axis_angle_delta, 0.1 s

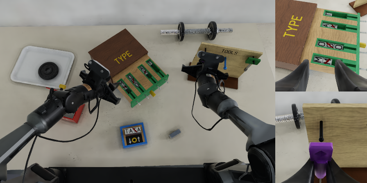R 400 -275 169, 81 -20 -55, -24 -97 -1, 16. L 314 75 203, 56 -49 -67, -66 -75 0, 36. Camera -1 -4 865, 38 -2 -92, -3 -100 1

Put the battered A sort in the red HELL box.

right position: -0.2 0.5 0.6; rotation: 0.04 -0.46 0.89 2.0; gripper: 0.0
left position: 0.3 -0.5 -0.2; rotation: 0.54 -0.84 -0.02 1.5; gripper: 3.5
